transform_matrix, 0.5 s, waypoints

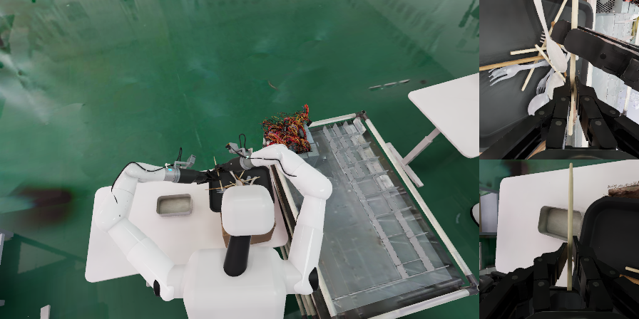R 543 88 428, 25 64 -73, 22 -77 -60, 6. L 494 76 427, 21 -77 -60, 9 -60 80, 4. Camera -107 -27 1581, 52 0 -85, -3 -100 -2
right matrix: 0.942 0.219 0.254 0.543 0.007 -0.770 0.638 0.088 0.335 -0.600 -0.727 0.428; gripper: 0.006
left matrix: 0.972 0.094 0.215 0.494 0.228 -0.596 -0.770 0.076 0.055 0.798 -0.601 0.427; gripper: 0.004

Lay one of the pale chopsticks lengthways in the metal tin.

right matrix: 0.916 0.287 0.281 0.544 0.080 -0.815 0.573 0.064 0.394 -0.503 -0.770 0.430; gripper: 0.018
left matrix: 0.979 0.035 0.199 0.495 0.175 -0.642 -0.747 0.110 0.101 0.766 -0.635 0.424; gripper: 0.000
